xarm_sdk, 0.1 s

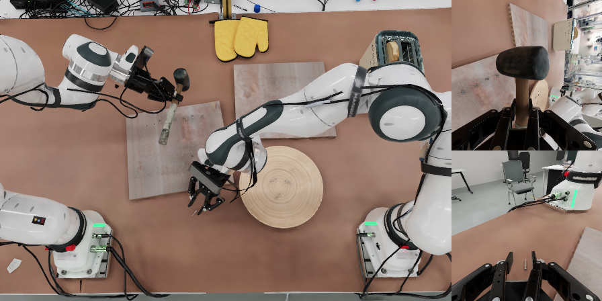R 64 127 62, -63 53 -56, 65 76 -2, 41. L 413 183 194, -18 -80 -57, -11 -56 82, 26. Camera -97 -4 1034, 36 3 -93, -1 -100 -3
right.set_servo_cartesian([64.0, 127.3, 62.3, -178.0, -55.8, 137.4])
right.set_gripper_position(386)
left.set_servo_cartesian([412.7, 183.3, 194.4, 125.0, 0.7, -12.0])
left.set_gripper_position(245)

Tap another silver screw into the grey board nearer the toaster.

right.set_servo_cartesian([65.5, 135.8, 36.0, -179.7, -55.1, 139.4])
right.set_gripper_position(387)
left.set_servo_cartesian([413.9, 182.7, 193.8, 125.1, 0.6, -11.8])
left.set_gripper_position(2)
